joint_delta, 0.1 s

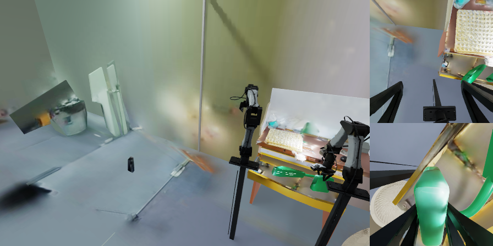R joints 15 113 42 -30 -8 -103, 200 -231 -75, -22 9 -97, 87 47 -16, 42. L joints 14 76 99 -84 6 12, 274 359 326, 49 0 -87, 0 -100 0, 98. Camera -1213 213 866, 82 40 -42, 44 -90 0

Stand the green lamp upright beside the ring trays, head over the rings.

R499486503457474495458
